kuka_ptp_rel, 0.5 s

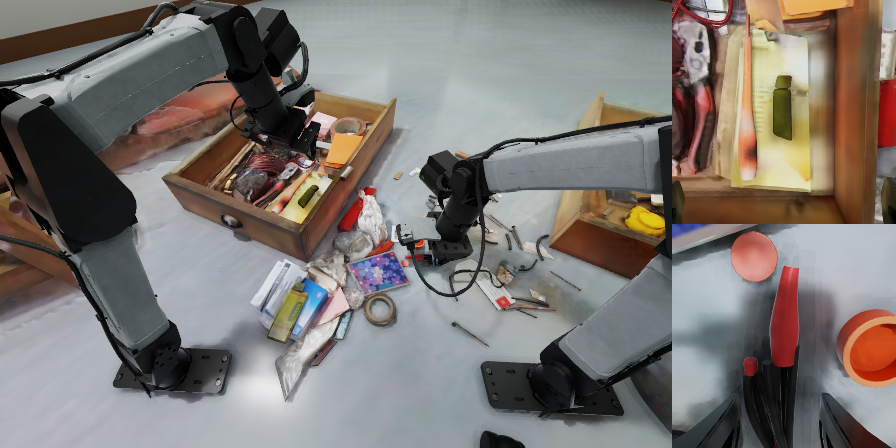R joints 28 98 56 -47 -4 -67, 249 -182 22, -1 8 -100, 100 8 0, 40. L joints -27 109 111 -73 -1 -3, 380 132 211, 30 -13 -95, -40 -92 0, 97. Camera -82 -2 555, 61 7 -79, 5 -100 -5

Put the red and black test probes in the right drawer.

R: PTP_REL {A1 0.02, A2 0.40, A3 -0.66, A4 1.08, A5 0.00, A6 0.02}
R: GRIP(40.3)
L: GRIP(98.0)
